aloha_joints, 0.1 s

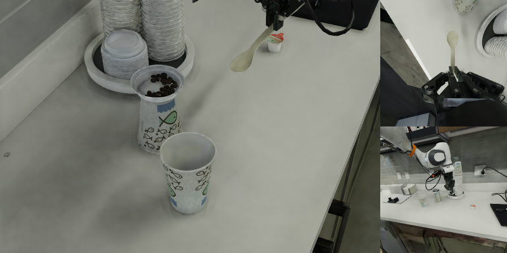R joints -20 18 4 -110 -8 133 73, 607 -195 180, 4 -10 -99, 99 12 3, 11. Camera -25 505 751, 59 -47 -66, -63 -78 -1
[-0.354, 0.312, 0.071, -1.926, -0.145, 2.318, 1.282, 0.13]

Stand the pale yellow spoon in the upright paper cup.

[-0.264, 0.112, 0.063, -2.121, -0.320, 2.348, 1.420, 0.00]
